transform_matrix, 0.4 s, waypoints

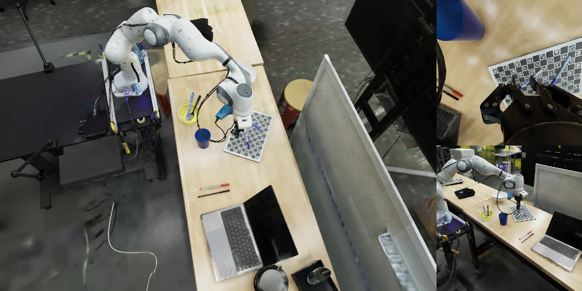R 567 469 58, 2 -2 -100, -59 81 -3, 44. Camera 1258 150 1371, -44 13 -89, 28 96 0
matrix: -0.806 -0.592 0.019 0.567 -0.593 0.805 -0.018 0.469 -0.005 -0.026 -1.000 0.058; gripper: 0.044

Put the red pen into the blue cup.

matrix: -0.515 -0.855 0.055 0.672 -0.856 0.516 0.006 0.345 -0.034 -0.043 -0.998 0.061; gripper: 0.045
